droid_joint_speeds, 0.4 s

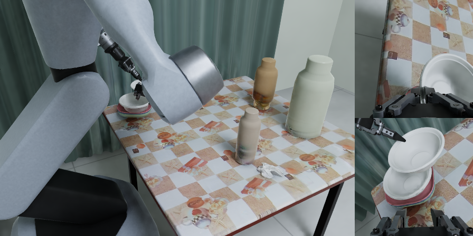R joints -38 43 -49 114 58 -29 0, 225 71 126, 9 73 -68, 80 -46 -38, 39. L joints 77 -3 17 -117 -100 -7 -9, 292 275 119, 51 -36 -78, 3 -90 43, 7. Camera -108 -840 620, 40 76 -51, 89 -46 0

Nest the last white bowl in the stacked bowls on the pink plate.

[0.00, 0.00, 0.00, 0.00, 0.00, 0.00, 0.00, 0.55, 0.15, -0.08, 0.14, 0.14, 0.18, -0.20, 0.14, 1.00]
